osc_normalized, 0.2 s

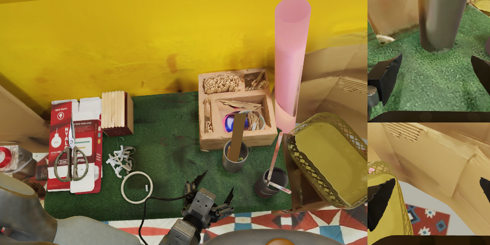R 405 -337 136, 76 21 -62, 25 -97 -2, 92. L 293 154 40, 74 -43 -51, -49 -87 1, 78. Camera 149 182 873, 34 8 -94, 3 -100 -7

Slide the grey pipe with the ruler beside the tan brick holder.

[0.000, 0.000, 0.000, 0.000, 0.000, 0.000, -1.00, -0.013, -0.024, -0.011, 0.000, -0.021, -0.014, -0.69]
